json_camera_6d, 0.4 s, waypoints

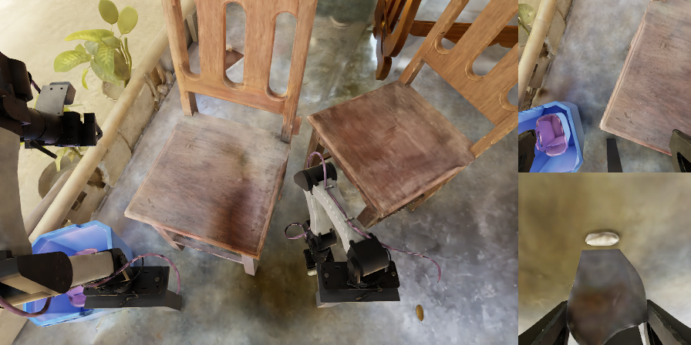R 229 361 1198, 7 57 82, 98 -18 4, 48. L -406 -85 674, -2 -1 100, 100 -4 1, 90. Camera 1367, 0 -47 -88
{"right": {"position": [0.229, 0.361, 1.198], "rotation": [-0.165, -0.801, 0.575, 0.984, -0.175, 0.039], "gripper": 0.048}, "left": {"position": [-0.406, -0.085, 0.674], "rotation": [-0.044, -0.999, -0.006, 0.999, -0.044, 0.015], "gripper": 0.090}}

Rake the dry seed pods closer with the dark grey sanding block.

{"right": {"position": [0.237, 0.392, 1.198], "rotation": [-0.151, -0.750, 0.643, 0.983, -0.183, 0.018], "gripper": 0.005}, "left": {"position": [-0.406, -0.085, 0.674], "rotation": [-0.044, -0.999, -0.007, 0.999, -0.044, 0.015], "gripper": 0.090}}
